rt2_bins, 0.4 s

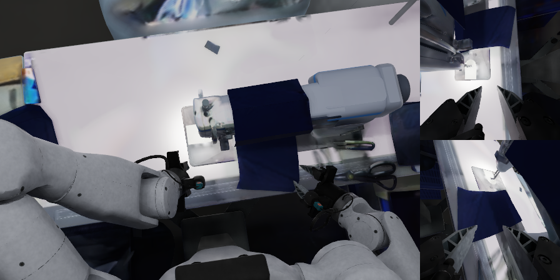R 199 -245 99, 62 39 -68, 78 -36 51, 47. L 240 52 147, 25 -27 -93, -97 2 -26, 28. Camera 148 3 1108, 18 -3 -98, -14 -99 0

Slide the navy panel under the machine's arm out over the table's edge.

0 167 157 93 88 120 175 113 145 186 133 128 128 128 165
